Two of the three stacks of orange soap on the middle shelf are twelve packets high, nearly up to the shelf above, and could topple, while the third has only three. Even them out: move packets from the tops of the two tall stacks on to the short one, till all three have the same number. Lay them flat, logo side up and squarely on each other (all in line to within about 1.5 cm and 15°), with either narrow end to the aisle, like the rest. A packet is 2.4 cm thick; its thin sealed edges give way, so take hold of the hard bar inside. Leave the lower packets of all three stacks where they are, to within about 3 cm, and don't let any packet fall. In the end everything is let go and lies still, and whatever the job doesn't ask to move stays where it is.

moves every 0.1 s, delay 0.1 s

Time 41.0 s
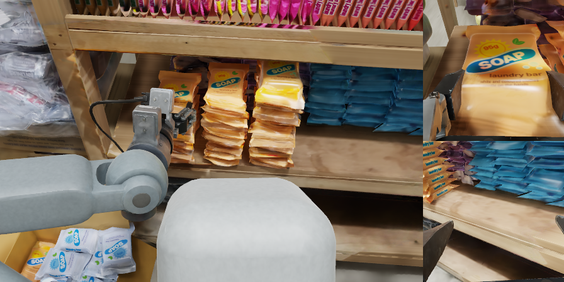C550 R613670370459526587591503542101e610691229 L477660417514532594599499486067e382620324

L500505499499500500522
L501503499499501500518
L501503499499501500505
L500503499e501496498
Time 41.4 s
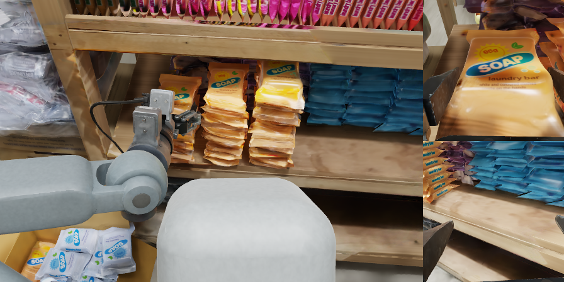C550 R613670370459526587591503542101e610691229 L477660417514532593599499485087e382620324

L500503499e502496499
hold
hold
hold
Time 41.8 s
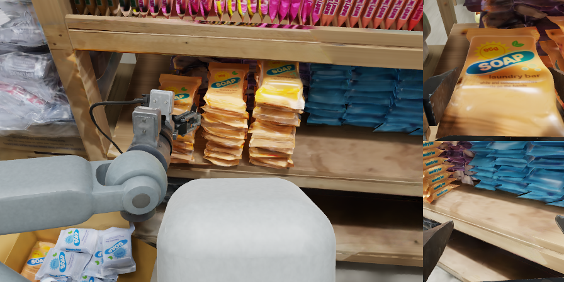C550 R613670370459526587591503542101e610691229 L477660417515533593599499485087e382619323

hold
hold
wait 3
L500489497
L499477494501501500500
